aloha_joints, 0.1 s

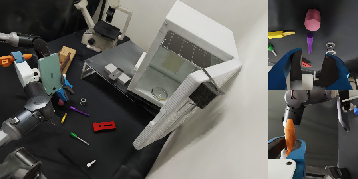R joints 4 42 -42 72 63 141, 182 8 326, 45 85 -26, 2 -30 -95, 21. L joints -30 113 -96 -29 59 3, 365 -128 73, 15 -55 -82, 93 36 -7, 40. Camera -174 -509 867, 74 13 -66, 47 -80 37
[-0.527, 1.979, -1.669, -0.502, 1.036, 0.054, 0.27, 0.078, 0.728, -0.732, 1.255, 1.098, 2.458, 0.14]

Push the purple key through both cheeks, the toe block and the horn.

[-0.529, 1.987, -1.679, -0.502, 1.045, 0.058, 0.27, 0.078, 0.728, -0.732, 1.255, 1.098, 2.458, 0.02]
